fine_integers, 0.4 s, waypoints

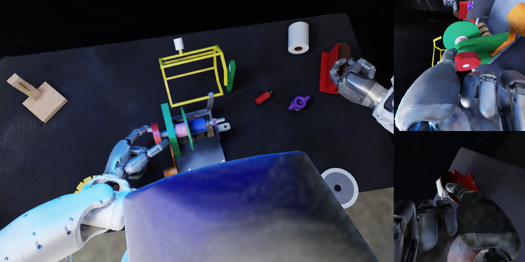R 510 -439 106, 96 -19 -21, -22 -97 -9, 0, tips -40 -90 194, -40 -98 195, -26 -75 100, -5 -78 94, 13 -85 83. L 345 113 118, 34 -90 -26, 59 42 -69, 67, tips -52 59 199, -54 142 200, -25 76 99, -4 78 94, 15 84 84. Camera 175 37 814, 25 -3 -97, -13 -99 0
51039,-43885,10576,23719,-3476,19265,44,-4007,-8961,19427,-3978,-9784,19459,-2565,-7543,10006,-468,-7804,9375,1338,-8476,8328,34526,11295,11813,4319,20332,-13378,6746,-5177,5945,19914,-5383,14151,19982,-2456,7642,9918,-432,7850,9409,1482,8406,8395

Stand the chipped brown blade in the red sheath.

51019,-43859,10563,23726,-3490,19254,2400,-4248,-8537,19680,-4072,-10074,19607,-2565,-7543,10006,-468,-7804,9375,1338,-8477,8328,34525,11293,11810,4296,20355,-13359,5838,-5200,5875,19916,-5409,14210,19976,-2455,7642,9919,-432,7851,9408,1482,8406,8395
